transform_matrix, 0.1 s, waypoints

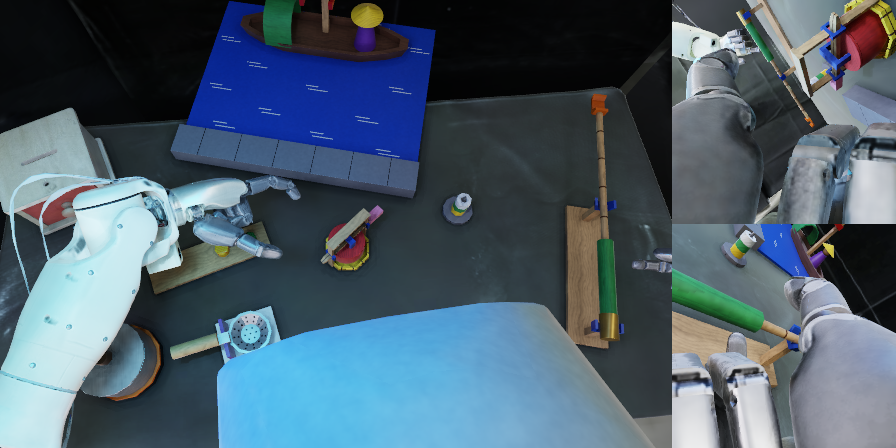R 320 -445 111, 41 91 -4, 0 4 100, 48, tips -47 -67 201, -43 -123 200, -20 -77 98, -1 -80 91, 17 -86 81. L 426 103 134, -42 -72 -56, 91 -29 -30, 93, tips -63 48 198, -64 156 196, -20 75 101, 1 78 94, 18 84 83. Camera 173 44 791, 36 -4 -93, -11 -99 0
right matrix: -0.912 -0.001 0.410 0.320 0.409 0.042 0.911 -0.445 -0.019 0.999 -0.038 0.111; gripper: 0.048; thumb: -0.047 -0.067 0.201; index: -0.043 -0.123 0.200; middle: -0.020 -0.077 0.098; ring: -0.001 -0.080 0.091; little: 0.017 -0.086 0.081
left matrix: -0.052 0.908 -0.416 0.426 0.633 -0.292 -0.717 0.103 -0.772 -0.301 -0.559 0.134; gripper: 0.093; thumb: -0.063 0.048 0.198; index: -0.064 0.156 0.196; middle: -0.020 0.075 0.101; ring: 0.001 0.078 0.094; little: 0.018 0.084 0.083

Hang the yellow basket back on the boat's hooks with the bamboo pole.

right matrix: -0.906 0.004 0.424 0.318 0.424 0.011 0.906 -0.443 -0.001 1.000 -0.012 0.110; gripper: 0.050; thumb: -0.047 -0.068 0.201; index: -0.043 -0.122 0.200
left matrix: -0.053 0.907 -0.417 0.426 0.634 -0.292 -0.716 0.104 -0.772 -0.302 -0.560 0.134; gripper: 0.095; thumb: -0.062 0.048 0.198; index: -0.063 0.155 0.197
